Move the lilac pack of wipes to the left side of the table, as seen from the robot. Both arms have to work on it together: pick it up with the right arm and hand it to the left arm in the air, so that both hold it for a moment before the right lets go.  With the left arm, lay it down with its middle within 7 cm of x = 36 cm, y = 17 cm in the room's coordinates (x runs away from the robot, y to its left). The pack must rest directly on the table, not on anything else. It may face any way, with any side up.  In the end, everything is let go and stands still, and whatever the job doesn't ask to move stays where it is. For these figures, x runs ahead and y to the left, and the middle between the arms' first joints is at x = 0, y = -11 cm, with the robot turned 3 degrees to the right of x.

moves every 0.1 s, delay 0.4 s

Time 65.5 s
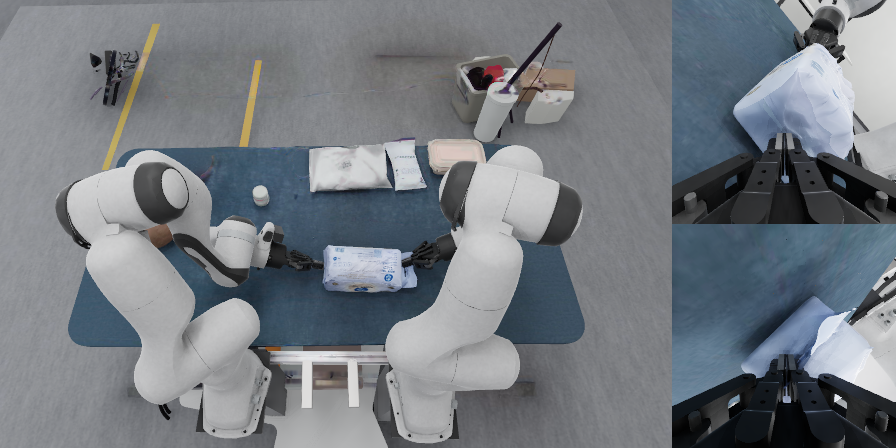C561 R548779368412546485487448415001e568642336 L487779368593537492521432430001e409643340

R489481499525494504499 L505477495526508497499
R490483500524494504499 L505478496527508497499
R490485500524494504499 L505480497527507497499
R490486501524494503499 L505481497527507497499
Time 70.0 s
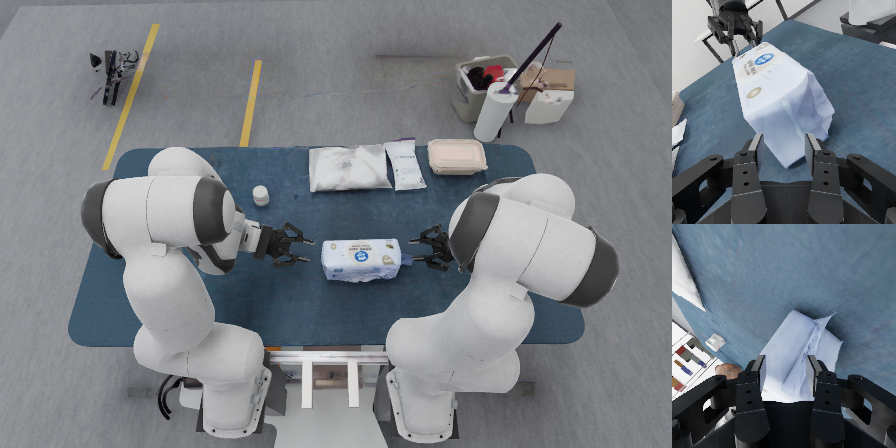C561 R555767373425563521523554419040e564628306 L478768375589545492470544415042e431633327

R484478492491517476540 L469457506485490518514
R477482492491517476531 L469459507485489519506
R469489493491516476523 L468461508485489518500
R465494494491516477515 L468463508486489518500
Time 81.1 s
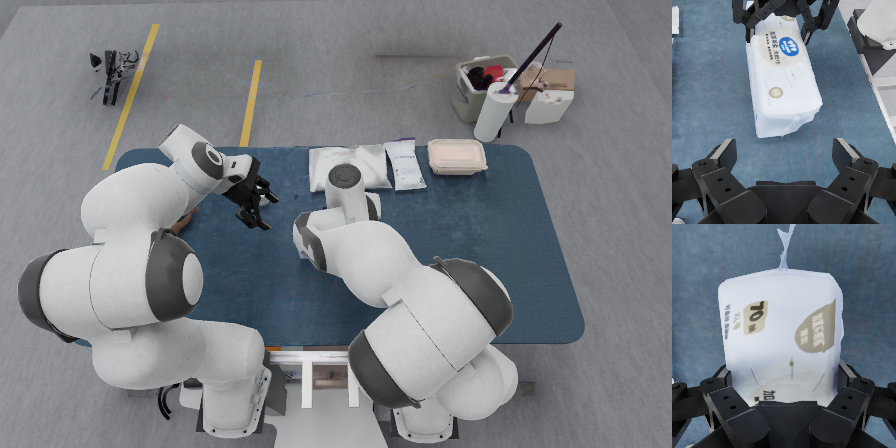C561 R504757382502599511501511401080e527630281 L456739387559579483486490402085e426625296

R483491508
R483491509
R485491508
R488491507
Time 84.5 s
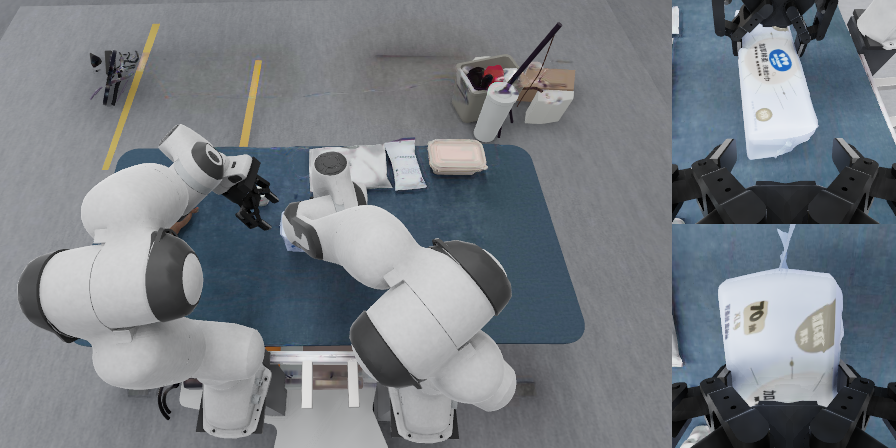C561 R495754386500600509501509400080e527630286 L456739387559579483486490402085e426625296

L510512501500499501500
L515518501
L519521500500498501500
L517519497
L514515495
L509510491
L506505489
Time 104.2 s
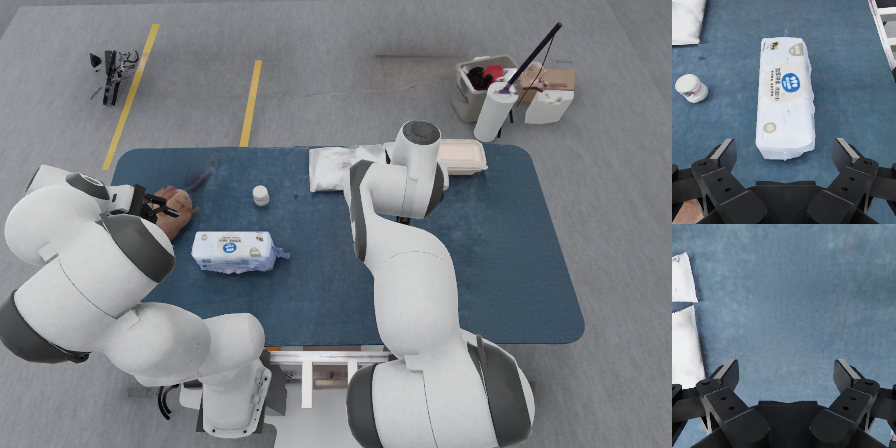C561 R538727382500600508501508400085e527635260 L390741378559580505498507400085e418626296

hold
hold
hold
hold
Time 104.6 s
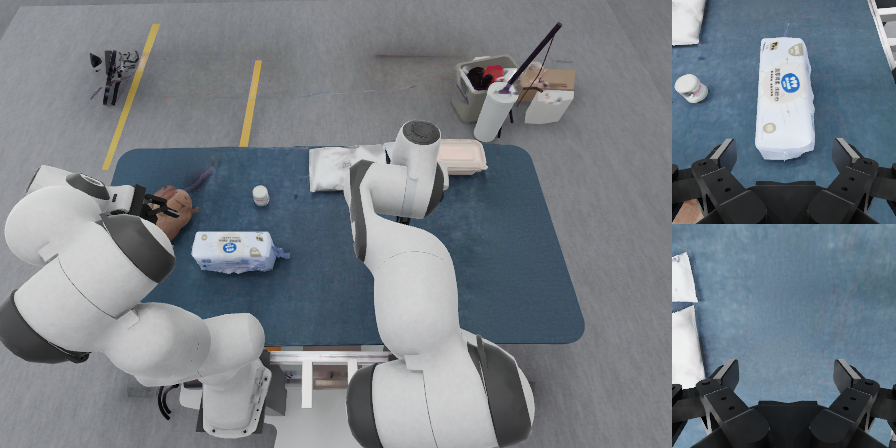C561 R538727382500600508501508400085e527635260 L390741377559580505498507400085e418626296

hold
hold
hold
hold
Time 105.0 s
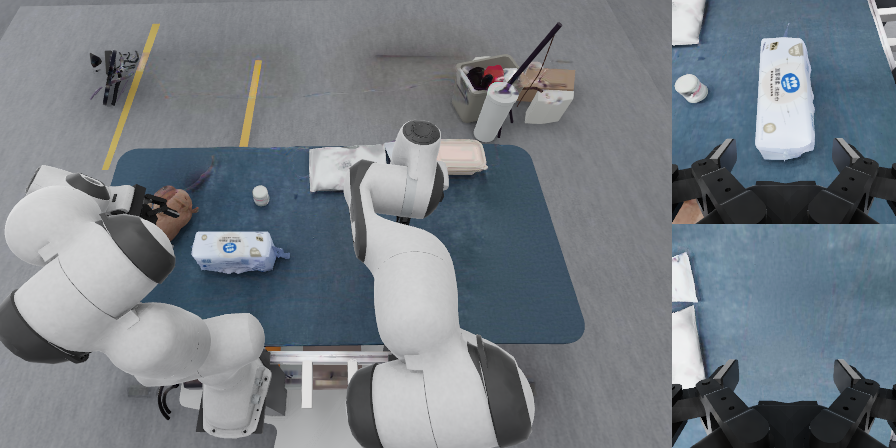C561 R538727382500600508501508400085e527635260 L390741377559580505498507400085e418626296

done
